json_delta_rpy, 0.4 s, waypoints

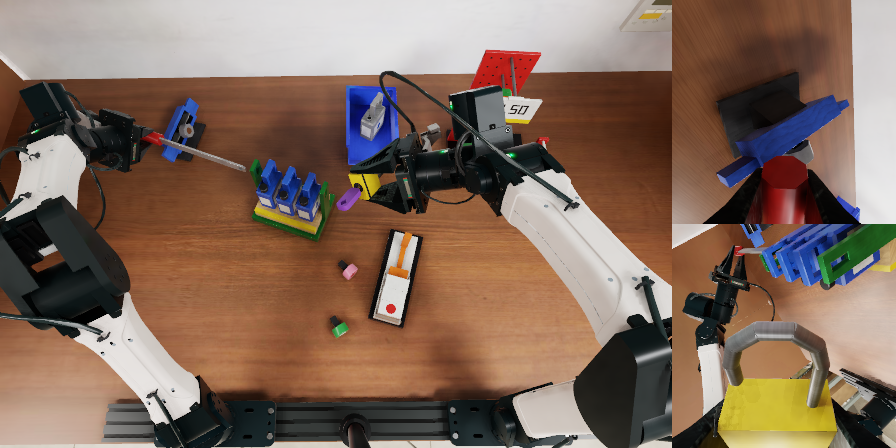R 349 -4 237, 10 90 -43, -53 -32 -78, 44. L 526 421 104, 64 -24 -73, 68 -27 68, 21. Camera 56 36 790, 37 1 -93, -1 -100 -1

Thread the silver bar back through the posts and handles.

{"right": {"position": {"x": 0.0, "y": 0.1, "z": 0.0}, "grip": 0.33}, "left": {"position": {"x": -2.2, "y": -4.6, "z": 16.2}, "rotation": {"roll": -1.6, "pitch": -1.5, "yaw": 0.0}, "grip": 0.08}}
